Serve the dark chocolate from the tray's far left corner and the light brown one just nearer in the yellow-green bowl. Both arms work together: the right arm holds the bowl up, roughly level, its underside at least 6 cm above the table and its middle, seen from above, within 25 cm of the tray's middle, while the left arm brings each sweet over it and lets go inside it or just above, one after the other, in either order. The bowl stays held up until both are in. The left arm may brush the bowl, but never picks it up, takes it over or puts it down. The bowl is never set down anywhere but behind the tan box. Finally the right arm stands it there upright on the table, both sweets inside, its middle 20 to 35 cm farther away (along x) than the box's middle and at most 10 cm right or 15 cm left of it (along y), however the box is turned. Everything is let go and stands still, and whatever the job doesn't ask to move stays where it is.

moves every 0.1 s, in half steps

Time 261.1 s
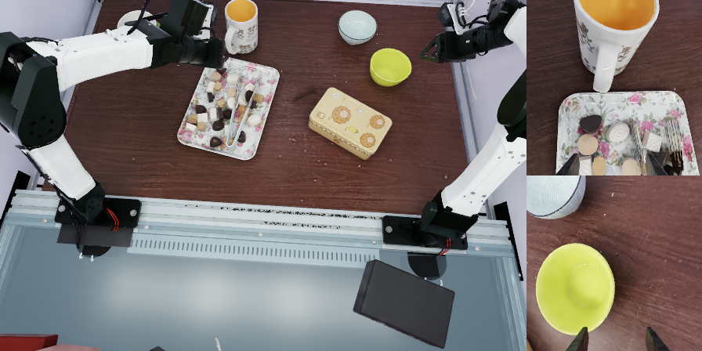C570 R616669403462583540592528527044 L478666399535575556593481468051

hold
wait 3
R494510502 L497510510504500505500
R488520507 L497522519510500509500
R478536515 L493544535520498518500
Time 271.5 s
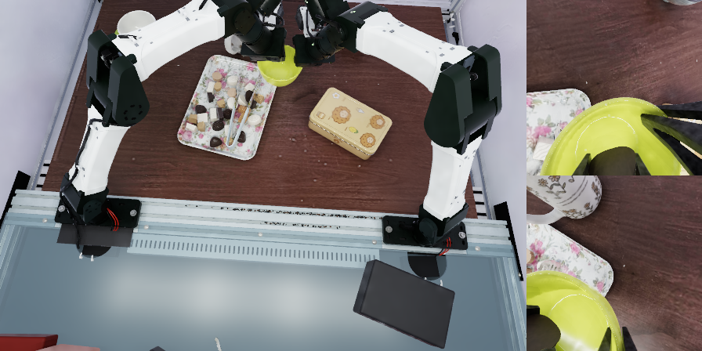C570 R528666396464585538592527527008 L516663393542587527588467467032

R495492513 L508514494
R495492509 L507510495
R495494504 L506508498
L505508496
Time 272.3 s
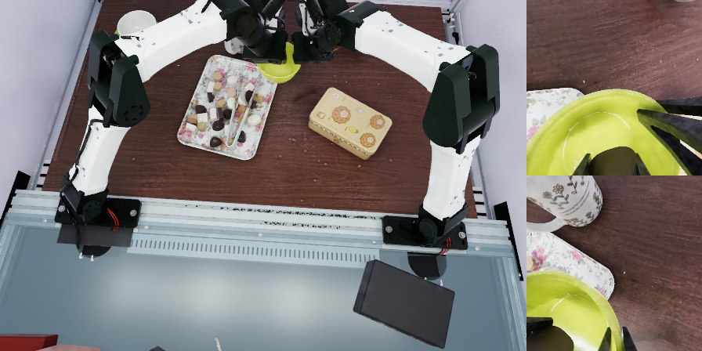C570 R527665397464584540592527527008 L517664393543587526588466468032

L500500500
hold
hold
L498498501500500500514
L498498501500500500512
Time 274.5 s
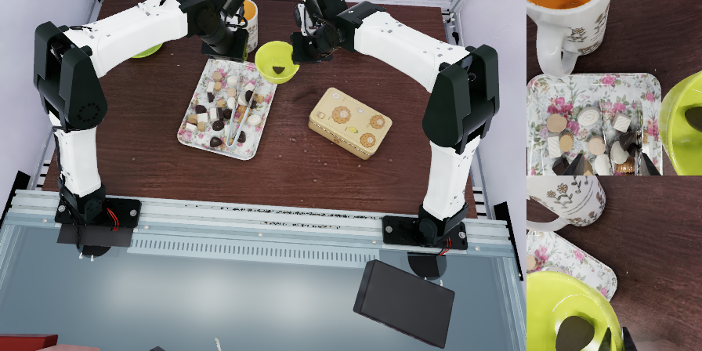C570 R526665397463584540592528528008 L490663394525590536595485472043

L438478534535494505500
L426500530534492510500
L446490531531494507500
L460490534530494505500
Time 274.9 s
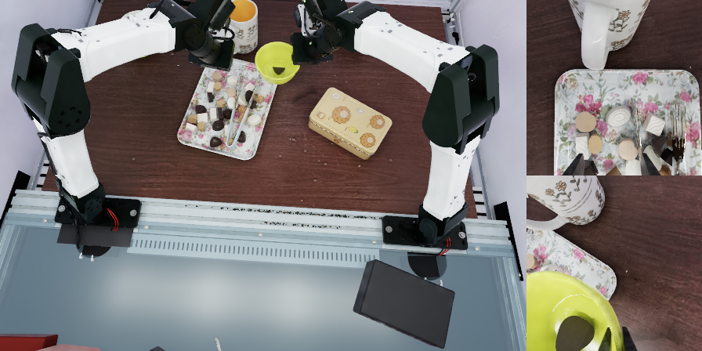C570 R526666396463584540592527528008 L480669395518588544596493473043

L474488532530496500500
L474496526529496501500
L473496524524496501500
L483480527523496499500
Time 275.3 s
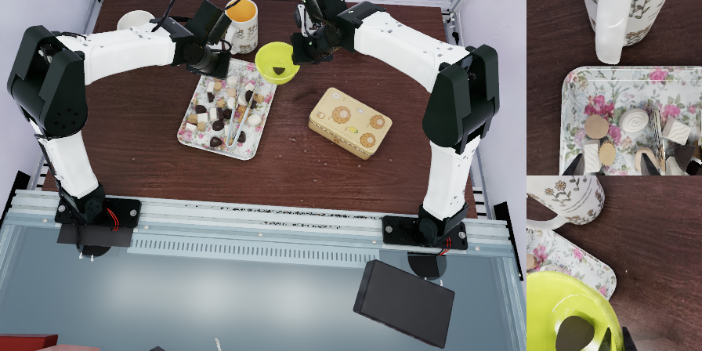C570 R526666396463584540592527528008 L477676395515586548596498474043

L486472529523496497500
L487470527523496497500
L486474523519496499500
L485474521519496499500
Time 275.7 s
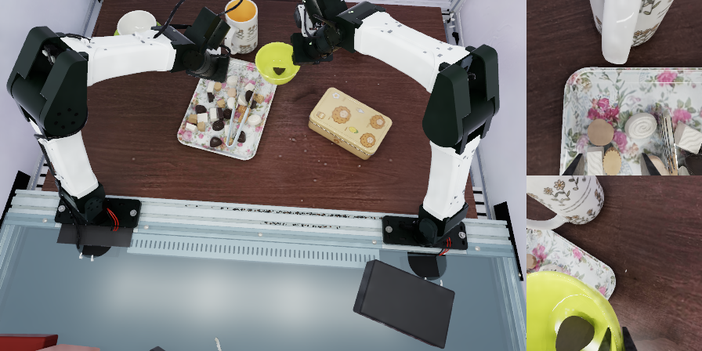C570 R526666396463584540592527527008 L476679396514585551597499474043

L487472521519496499500
L486474519517496499500
L488474518517496499500
L491468519516496498500
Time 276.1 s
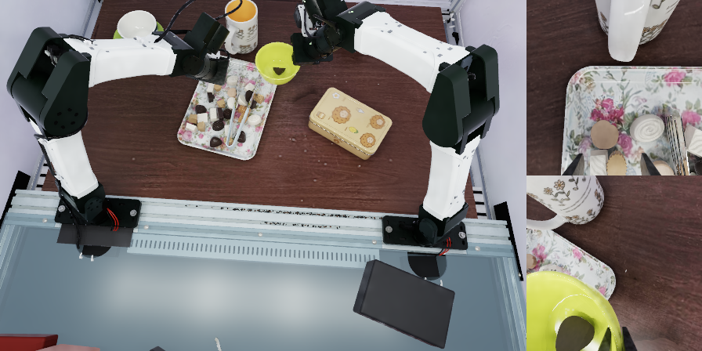C570 R526666396463584540592527527008 L475681396513584553597501475043

L492466518514498498500
L494462518513498499500
L494460518513498499500
L493462516513498499500
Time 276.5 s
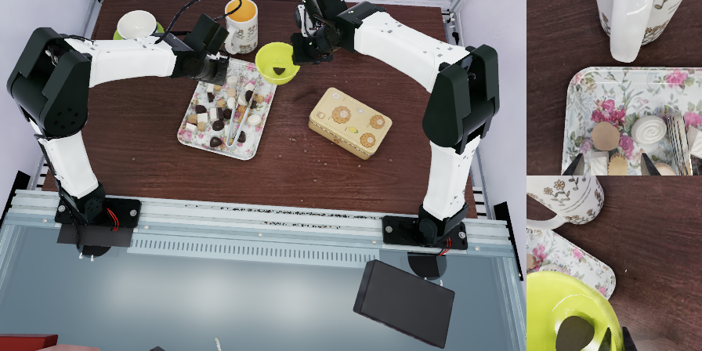C570 R526666396463584540592527527008 L474681397513583554597501475043

L493462516512498497500
L495464515510498498500
L496472512507498497500
L497484508
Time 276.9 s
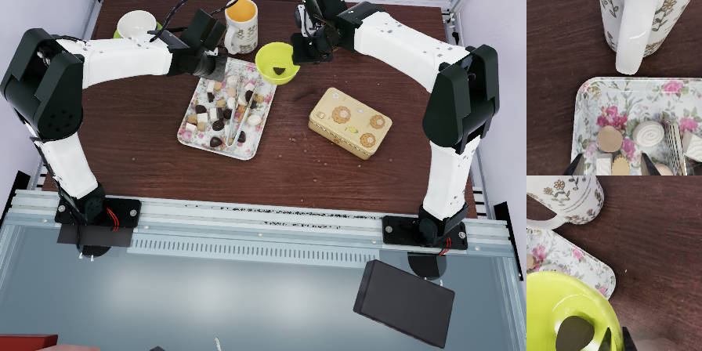C570 R526666396463584540592527527008 L474677398513581558597501476043

L498496505
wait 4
L501514508
L497528514
L497544514
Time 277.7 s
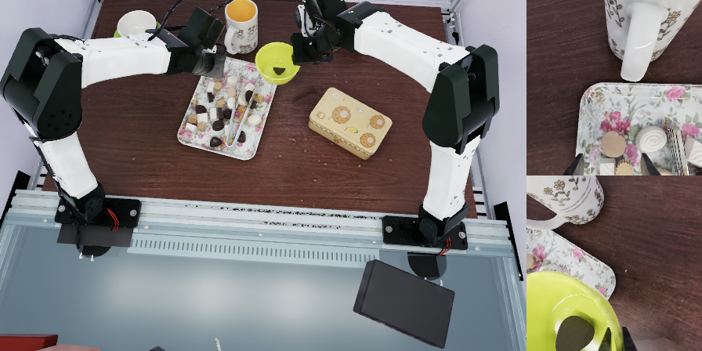C570 R526666396463584540592527527008 L473675400514579560597501477043

L497560510
L500576500495502504500
L499574492492504506500
L498570490492504506500
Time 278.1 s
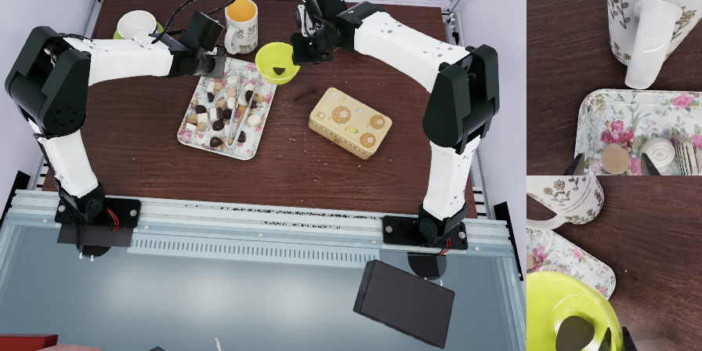C570 R526666396463584540592527527008 L473679402514578561597500477043

L499560492493502503500
L499560492493502503500
L498564490491502504500
L497564486489502505500
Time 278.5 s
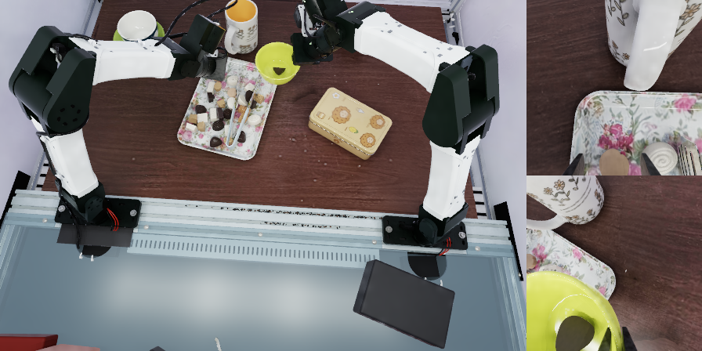C570 R526666396463584540592527527008 L474682403515577562597500477043

L497562486489502505500
L497562488489502505500
L497558486489502505500
L494556485489502505500
